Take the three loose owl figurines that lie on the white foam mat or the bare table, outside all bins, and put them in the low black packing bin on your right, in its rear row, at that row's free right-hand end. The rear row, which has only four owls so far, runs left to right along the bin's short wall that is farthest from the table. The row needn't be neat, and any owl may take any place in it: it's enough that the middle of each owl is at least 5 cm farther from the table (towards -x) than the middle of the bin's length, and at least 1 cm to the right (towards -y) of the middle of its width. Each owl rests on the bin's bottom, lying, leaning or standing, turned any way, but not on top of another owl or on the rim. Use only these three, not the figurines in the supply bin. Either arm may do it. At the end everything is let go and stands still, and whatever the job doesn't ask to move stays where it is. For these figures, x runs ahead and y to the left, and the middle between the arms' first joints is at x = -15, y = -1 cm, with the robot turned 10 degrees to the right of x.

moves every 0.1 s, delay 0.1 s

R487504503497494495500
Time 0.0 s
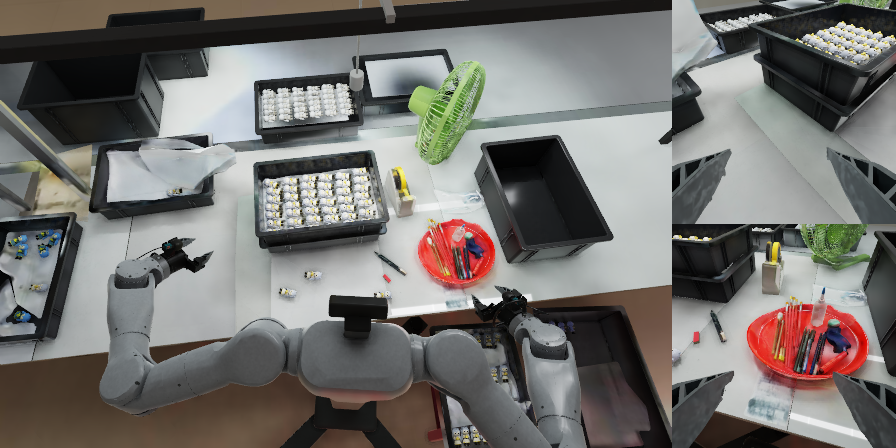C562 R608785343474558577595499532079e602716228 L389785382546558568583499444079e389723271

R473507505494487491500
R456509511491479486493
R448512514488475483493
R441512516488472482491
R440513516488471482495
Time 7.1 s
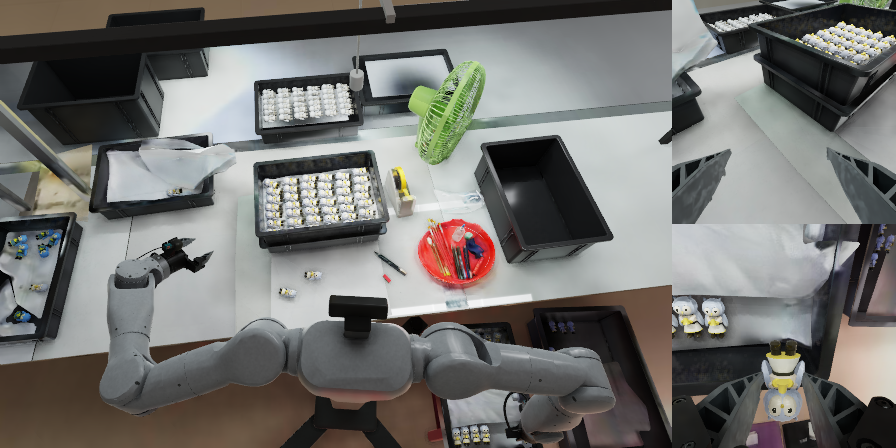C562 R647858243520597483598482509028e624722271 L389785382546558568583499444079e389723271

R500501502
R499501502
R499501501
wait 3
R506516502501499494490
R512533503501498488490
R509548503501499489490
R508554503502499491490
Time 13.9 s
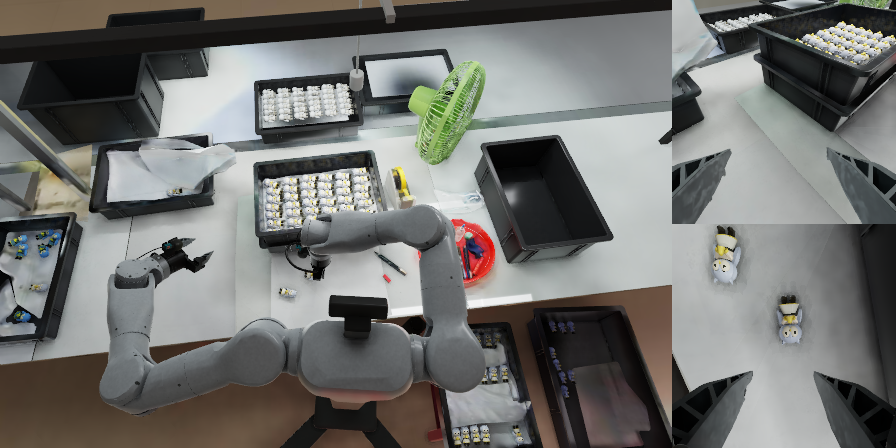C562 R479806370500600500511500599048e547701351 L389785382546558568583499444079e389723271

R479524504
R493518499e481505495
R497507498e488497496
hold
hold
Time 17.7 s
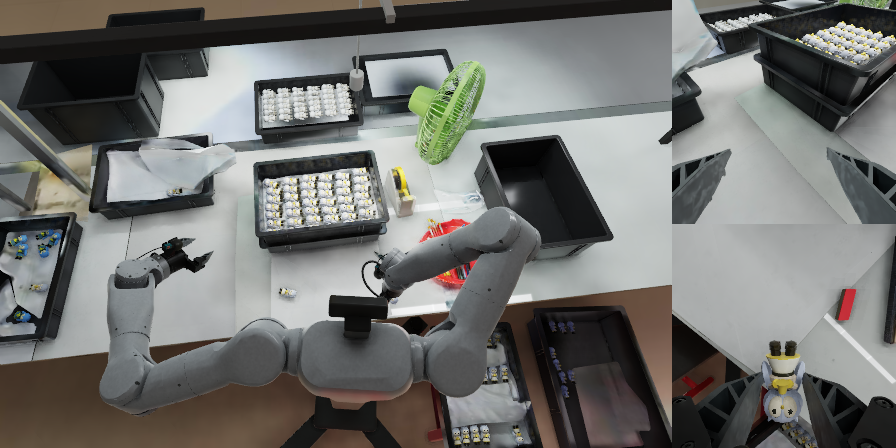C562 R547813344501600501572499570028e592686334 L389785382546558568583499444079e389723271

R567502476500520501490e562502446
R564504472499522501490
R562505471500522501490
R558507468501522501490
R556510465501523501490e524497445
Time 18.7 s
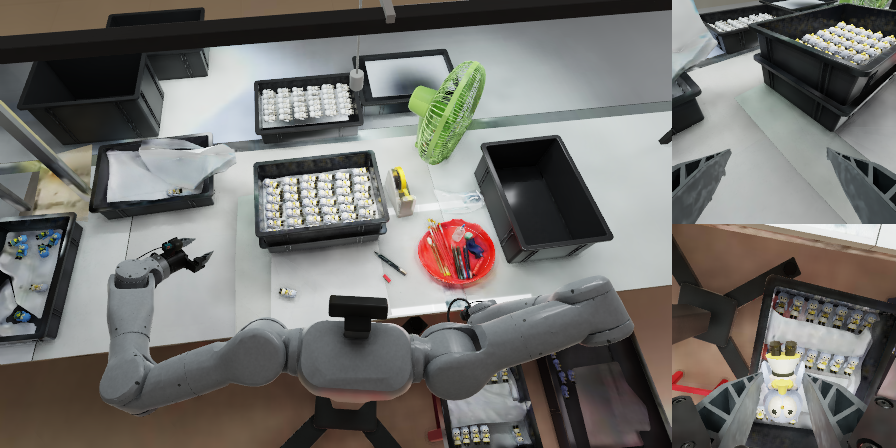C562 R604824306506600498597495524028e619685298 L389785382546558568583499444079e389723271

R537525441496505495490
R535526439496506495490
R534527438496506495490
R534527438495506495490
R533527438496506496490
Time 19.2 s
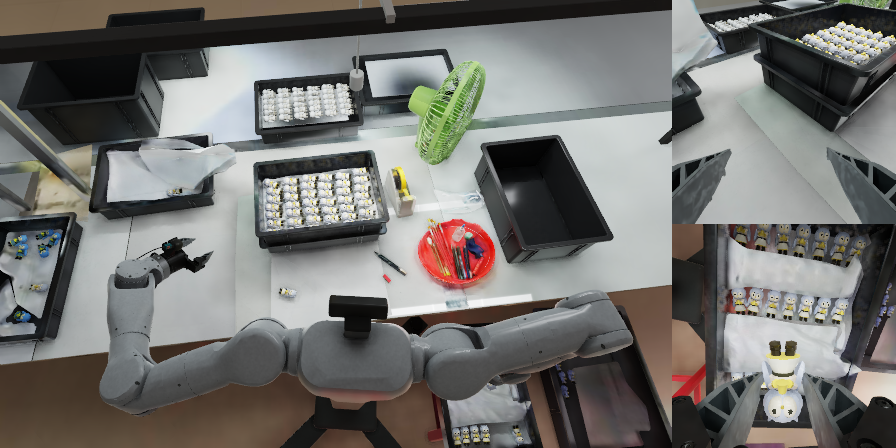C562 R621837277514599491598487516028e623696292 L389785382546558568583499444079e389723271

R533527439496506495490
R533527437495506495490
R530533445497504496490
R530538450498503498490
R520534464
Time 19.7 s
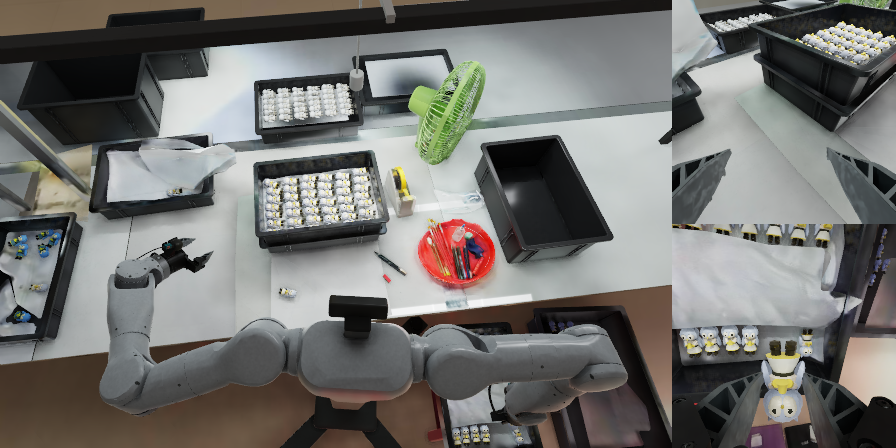C562 R637852250520597485598482510028e626711279 L389785382546558568583499444079e389723271

R515526477
R506515491
R502505497
hold
hold
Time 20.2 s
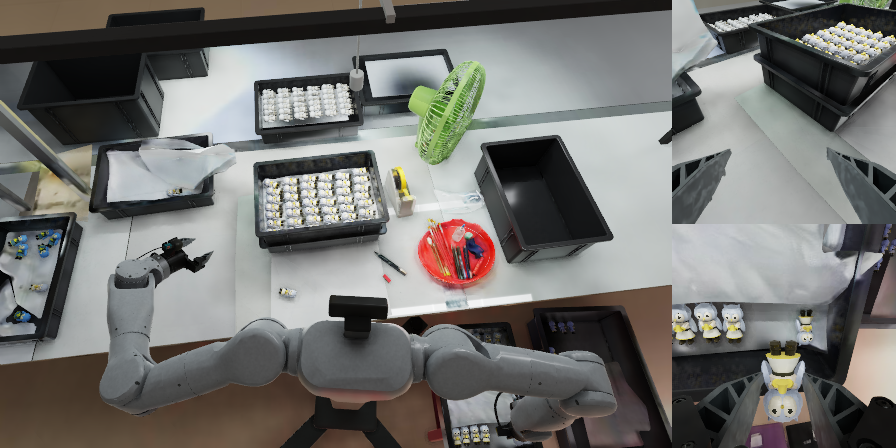C562 R641858244520597484598481509028e624721268 L389785382546558568583499444079e389723271

hold
R505517499500500499490
R509533498501499497490
R509547499501500497490
R506553499
R505549502
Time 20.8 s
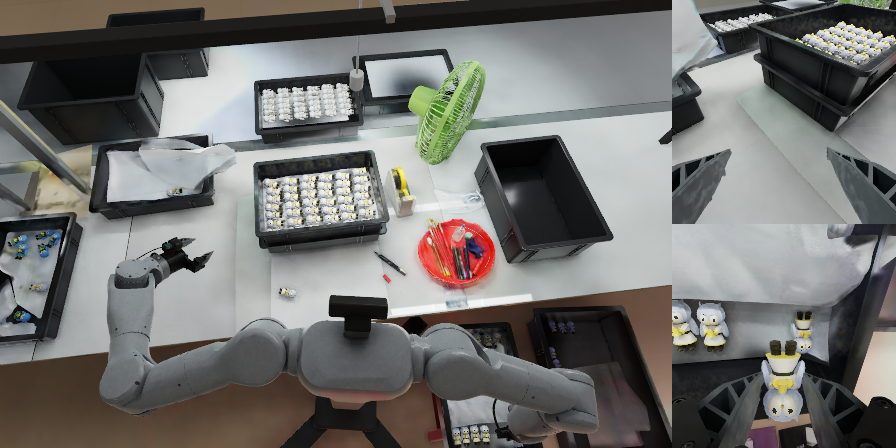C562 R646874243523596484597478512028e619734262 L389785382546558568583499444079e389723271

R502543502
R500531501
R498522502
R499517502
R500516501
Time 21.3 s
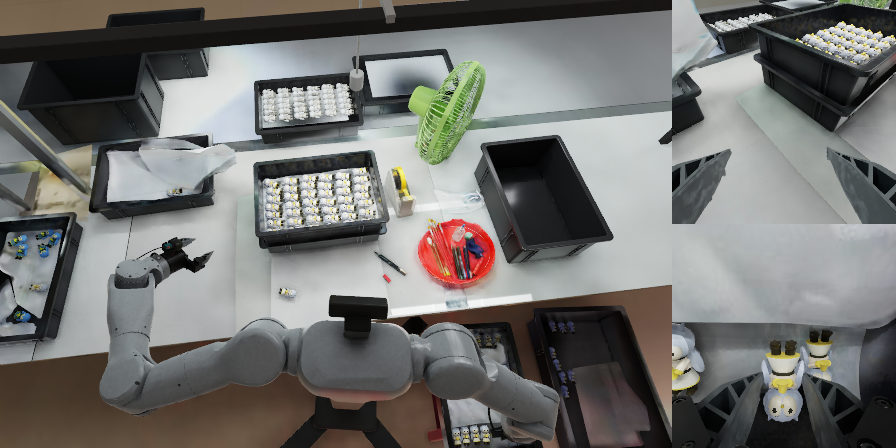C562 R647888243523596484597478510028e609751259 L389785382546558568583499444079e389723271

R499510501
R498504501
hold
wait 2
R500500500500500499514
R500500500500500499507
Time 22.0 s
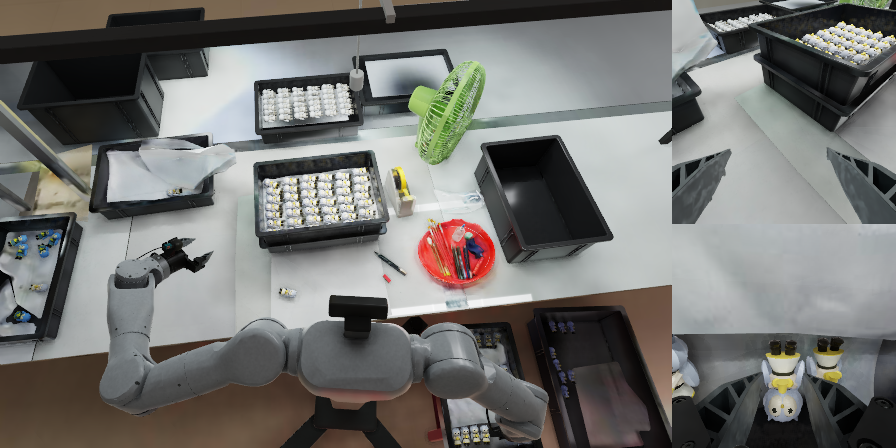C562 R647891244524596485597478510029e606755260 L389785382546558568583499444079e389723271

R500500500500500500506
hold
hold
hold
R496484502
R492469505
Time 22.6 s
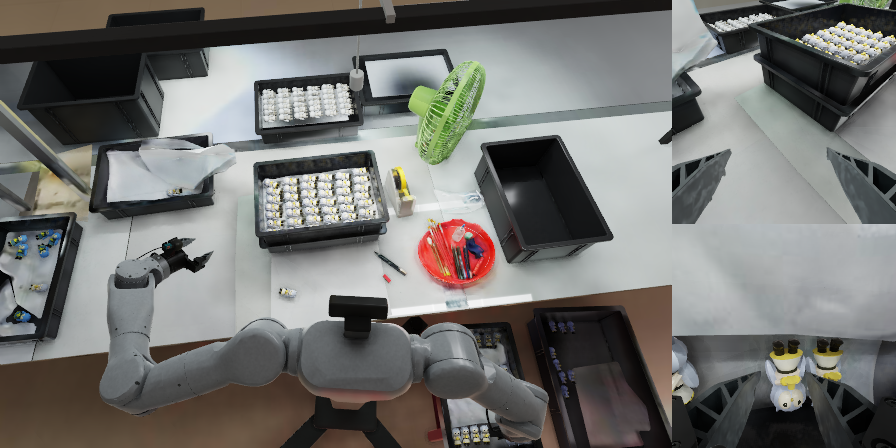C562 R645889244524596485597477509036e609750261 L389785382546558568583499444079e389723271

R490449507
R489439509
R485436513
R483437517
R480441524
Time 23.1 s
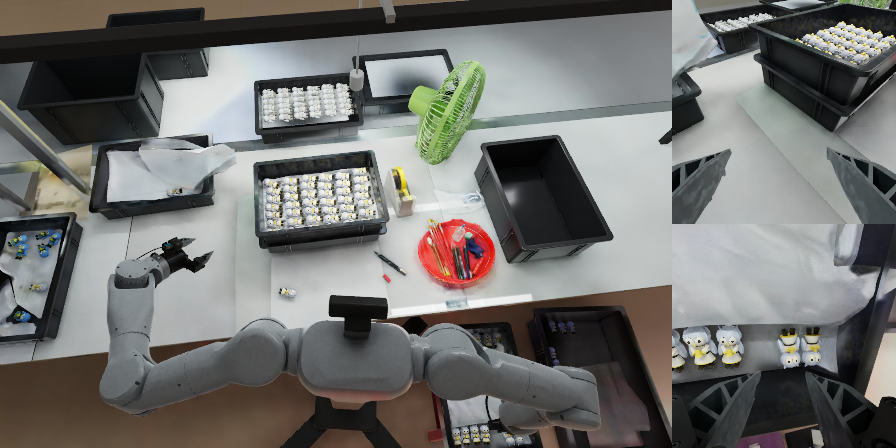C562 R637862251524596485597477508036e622723268 L389785382546558568583499444079e389723271

R479445529
R476450538501496503500
R473453542502494505500
R472458548503494505505e487459557
R470463554503494506505e482462552
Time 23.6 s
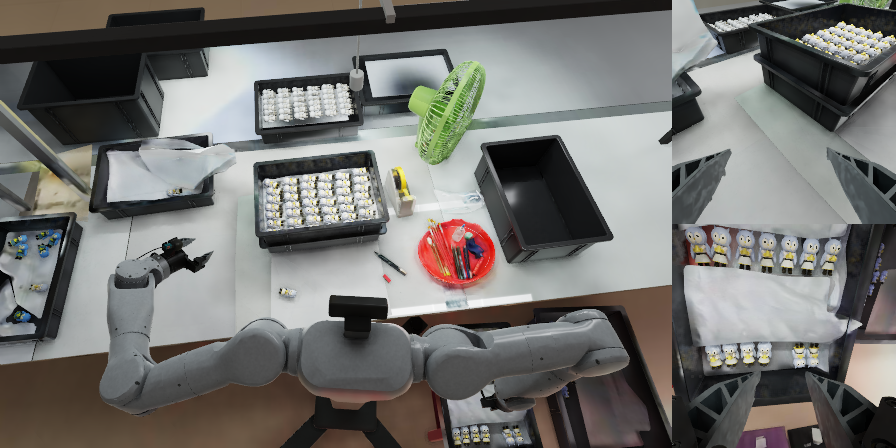C562 R624838270519598489598482511037e624700291 L389785382546558568583499444079e389723271

R468469556502492506507
R469473558503493505500
R467476562504494506505
R467476562504495506500
R464477561504495505500
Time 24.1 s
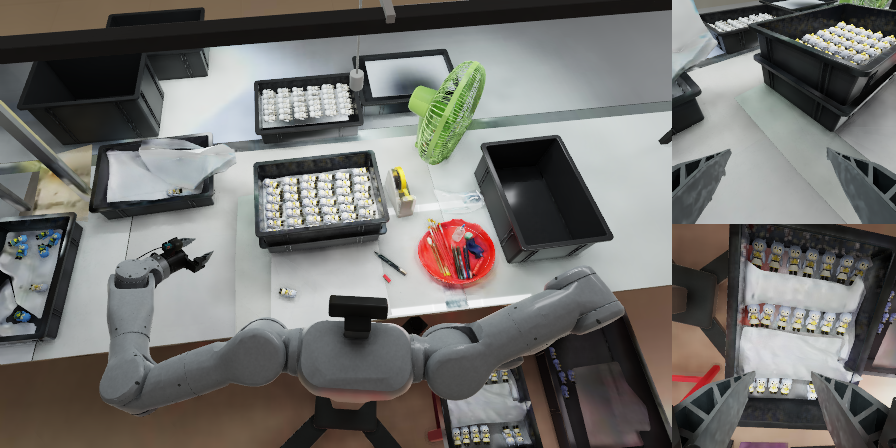C562 R608825297509599494598493520046e617686306 L389785382546558568583499444079e389723271

R460479559504495505500
R454481554504495505505
R450481551504495505505
R445483544503490504500
R441485539502486503500
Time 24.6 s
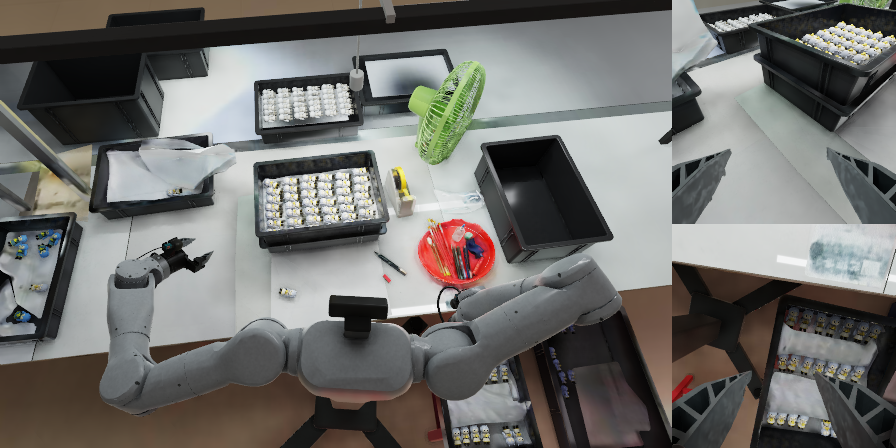C562 R586816324502600500596498529050e611680311 L389785382546558568583499444079e389723271

R436489529501484502500
R434491524500483501500
R431494514499483500500
R430495511500483500500
R429496507499483500500e456512544
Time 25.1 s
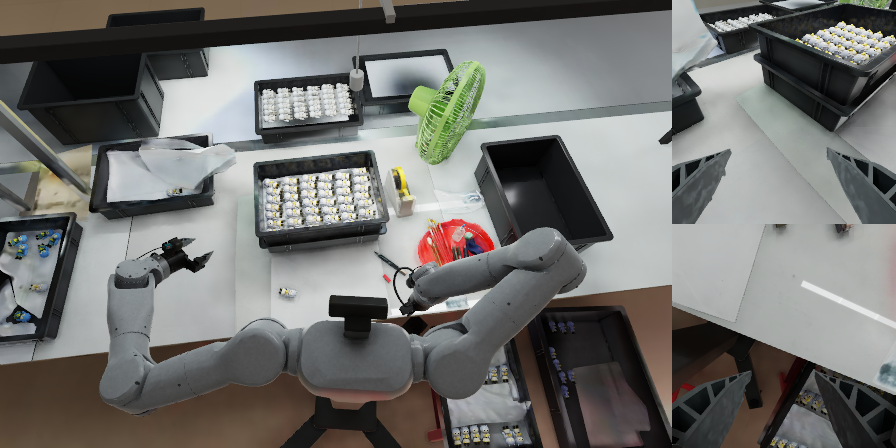C562 R553811336500600501585499553050e599684328 L389785382546558568583499444079e389723271

R429496508500483500500e452513540
R429497507500484501500
R429496506500484500500
R429496507500484500500
R428496507500483500500
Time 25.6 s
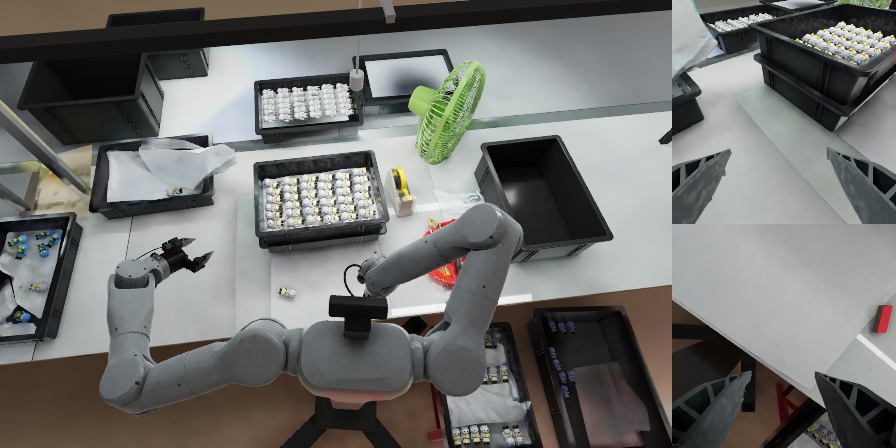C562 R519808342500600500569500573050e575688345 L389785382546558568583499444079e389723271

R428496509500484500500
R427495510500485500500
R428495510501485501500
R428496510501485501500e446516499
R428496509500485500500
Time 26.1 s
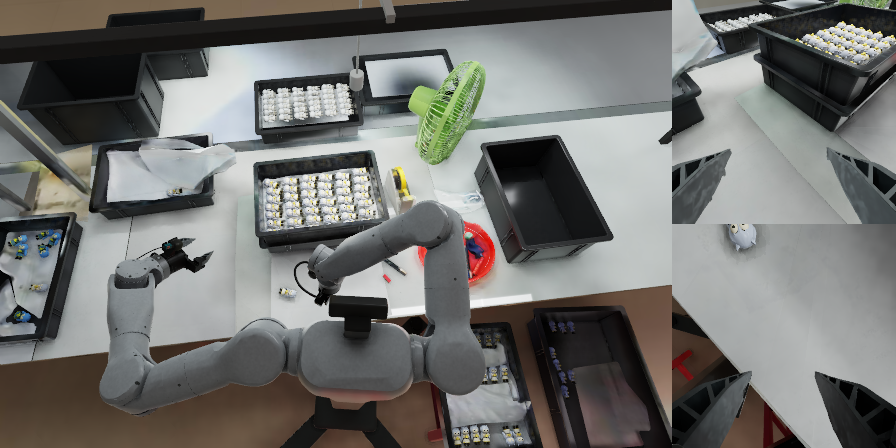C562 R485806348501600501547499588050e547694349 L389785382546558568583499444079e389723271

R427496509500485500500
R431503508500487501500
R437511506500488501500
R459520502499493500500
R476525497e474521488
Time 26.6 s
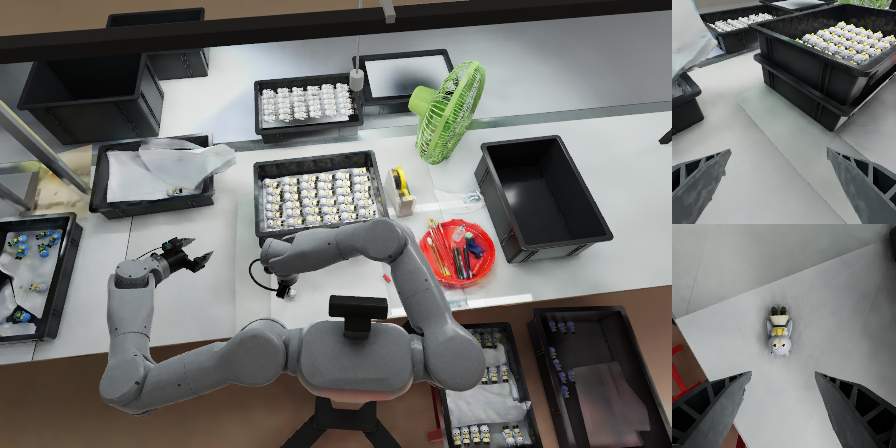C562 R455808354500600501527499596050e526705346 L389785382546558568583499444079e389723271

R492517499
R497505499
hold
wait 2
R499514501
R499527502500499501500
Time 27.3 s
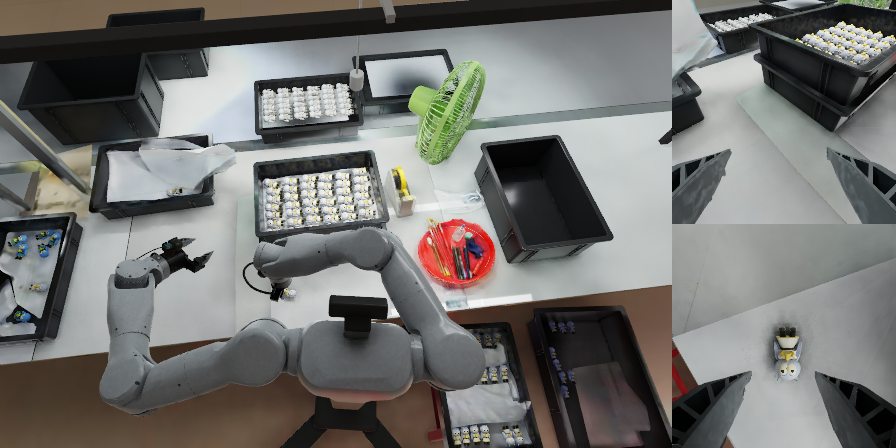C562 R453814355501600501527499596050e520712343 L389785382546558568583499444079e389723271

R500531499
R499527497499499500500
R499521497
R499517495
R499510497499500500460
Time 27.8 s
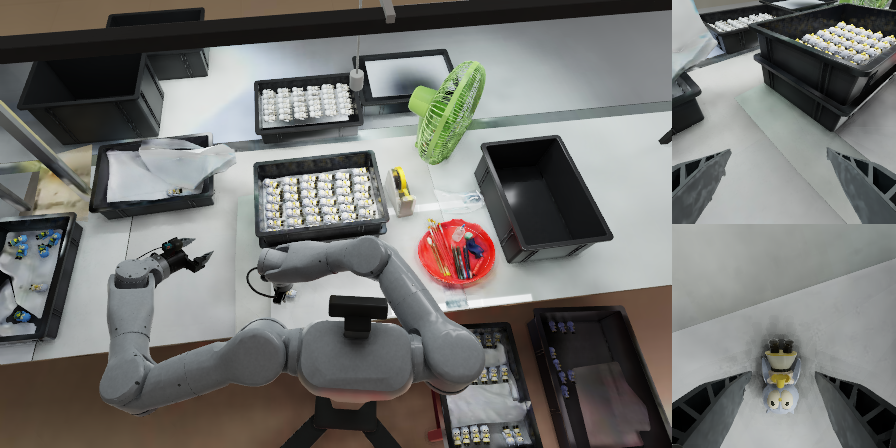C562 R453826355500600501525499597050e520722342 L389785382546558568583499444079e389723271

R499504497499500500460
R499500498499500500462
R500500499500500500472
R500500500500500500472
R500500500500500500472
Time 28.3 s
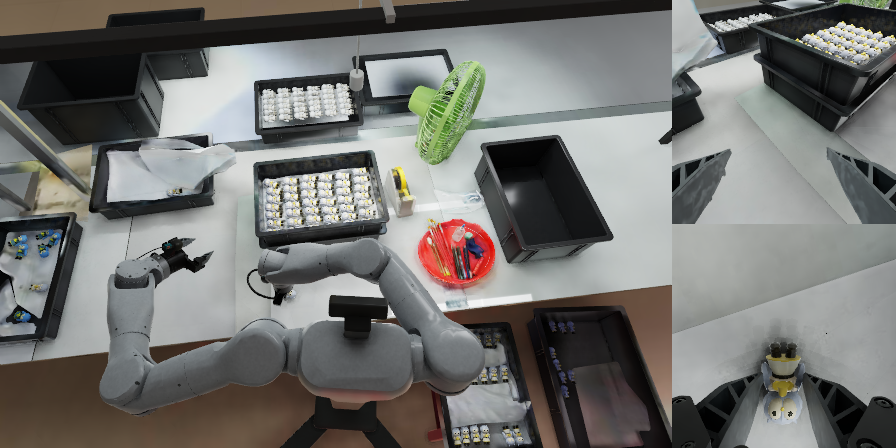C562 R453827355500600501525499597028e521722342 L389785382546558568583499444079e389723271

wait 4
R501483500
R501467500
R519458501501503500490
R537457499501506500490
R557474497501511500490
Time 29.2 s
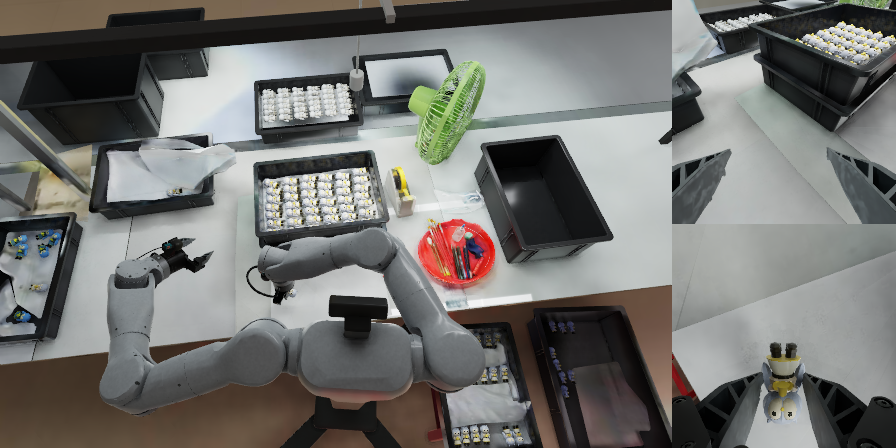C562 R459813351500600499530501596028e528711346 L389785382546558568583499444079e389723271

R567491496501514500490e549461514
R575501492500514499490e550468509
R575500493501514499490
R574501491500515499490
R573501490500515499490
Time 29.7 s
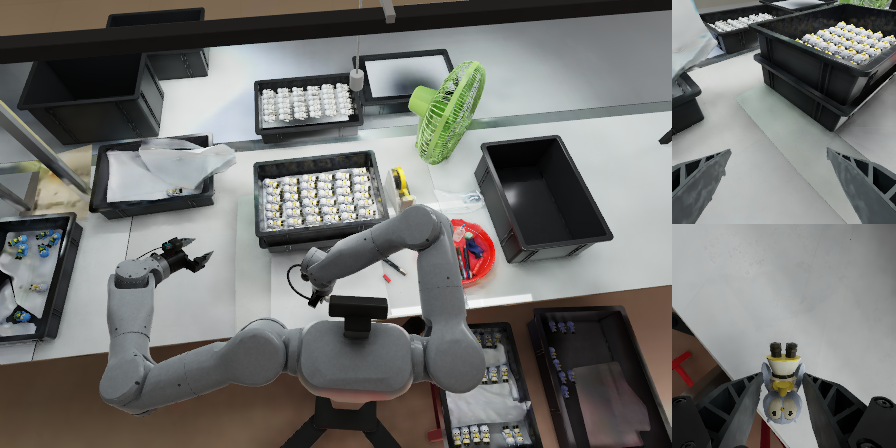C562 R492812346499600500552500585028e553697350 L389785382546558568583499444079e389723271

R572501489500515500490
R572501489500515500490
R572501490499515500490
R571501490499516500490
R571501490500516500490e569497468
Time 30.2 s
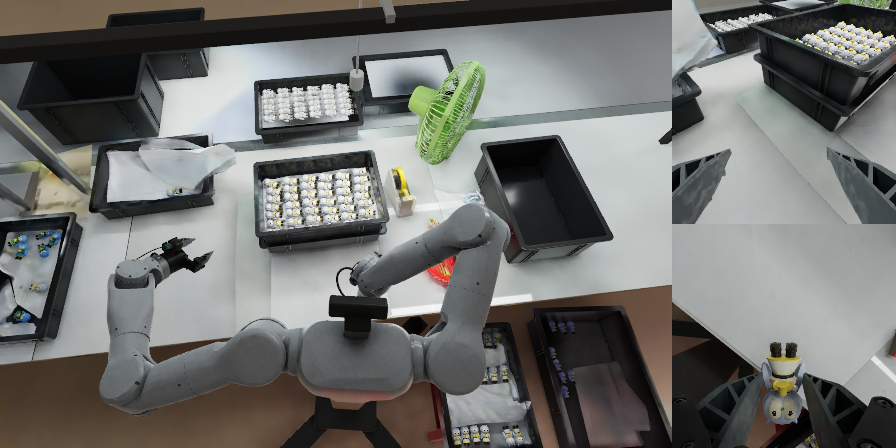C562 R528813340500600500572499570028e582692342 L389785382546558568583499444079e389723271

R571501489500516500490e569498459
R570502488499517501490
R569502488499517501490
R568503485500518501490
R567504482500519501490
